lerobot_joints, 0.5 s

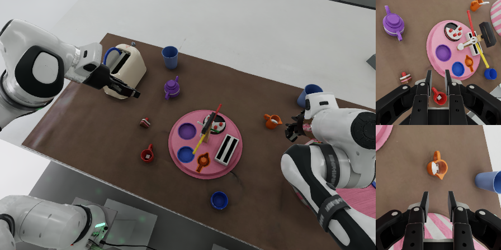R joints 16 -9 -1 -132 -5 154 -50, 584 -230 210, 47 12 -87, 84 -36 41, 29. L joints 4 -33 -3 -139 -41 118 42, 455 312 287, 30 -53 -79, -44 -81 38, 24. Camera 151 -4 859, 40 16 -90, 36 -93 -1
{"right_j1.pos": 16.4, "right_j2.pos": -8.5, "right_j3.pos": -0.8, "right_j4.pos": -132.1, "right_j5.pos": -4.9, "right_j6.pos": 153.6, "right_j7.pos": -49.7, "right_grip.pos": 33, "left_j1.pos": 3.8, "left_j2.pos": -33.0, "left_j3.pos": -3.5, "left_j4.pos": -139.0, "left_j5.pos": -40.9, "left_j6.pos": 118.3, "left_j7.pos": 42.4, "left_grip.pos": 27}

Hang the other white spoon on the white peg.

{"right_j1.pos": 18.0, "right_j2.pos": 1.2, "right_j3.pos": -1.6, "right_j4.pos": -131.9, "right_j5.pos": -3.4, "right_j6.pos": 165.0, "right_j7.pos": -57.8, "right_grip.pos": 33, "left_j1.pos": 13.4, "left_j2.pos": -36.7, "left_j3.pos": -8.1, "left_j4.pos": -132.6, "left_j5.pos": -27.7, "left_j6.pos": 109.6, "left_j7.pos": 19.2, "left_grip.pos": 27}
